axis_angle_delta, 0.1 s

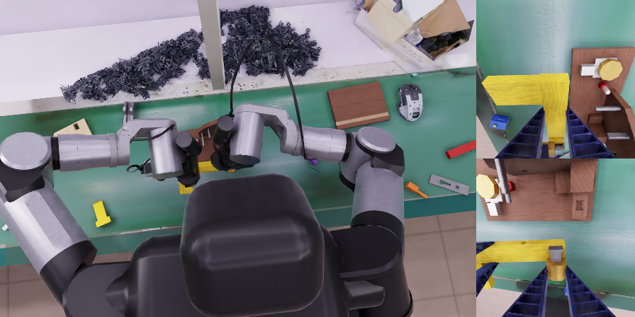R 269 -14 94, -2 17 -99, 4 -98 -17, 26. L 282 87 90, 0 -9 -100, 100 4 0, 30. Camera 82 -11 1159, 20 -2 -98, -11 -99 0

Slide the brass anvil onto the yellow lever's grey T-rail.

right position: 0.7 0.1 0.1; rotation: 0.74 -0.31 -0.60 0.2; gripper: 0.0
left rotation: -0.26 0.80 -0.55 0.1; gripper: 0.0
